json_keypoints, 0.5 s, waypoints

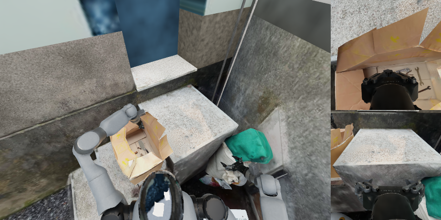R 296 -464 345, 75 29 -59, 37 -93 1, 102. L 617 144 343, 18 -20 -96, -94 -31 -11, 0. Camera -75 -17 1319, 67 -3 -74, -7 -100 -2
{"right": {"points": [205.8, -498.9, 416.2, 273.6, -407.2, 344.6, 318.2, -520.5, 345.3]}, "left": {"points": [594.6, 168.5, 458.8, 607.2, 141.1, 342.2, 626.1, 147.3, 344.5]}}

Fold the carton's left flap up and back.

{"left": {"points": [596.8, 208.2, 399.0, 594.5, 245.2, 284.5, 614.4, 246.6, 286.3]}}
